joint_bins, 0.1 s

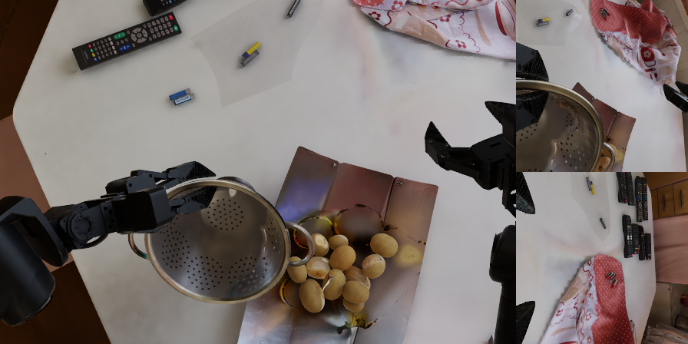R joints 7 -8 -19 -115 11 47 41, 486 -345 210, 78 20 -59, 25 -97 0, 95. L joints -37 63 -67 -118 23 17 -22, 401 59 237, 30 -72 -63, -95 -13 -30, 11. Camera 190 6 1210, 22 -2 -98, -10 -99 0

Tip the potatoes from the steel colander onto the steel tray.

128 128 128 128 128 128 128 255 124 125 130 137 136 135 118 0
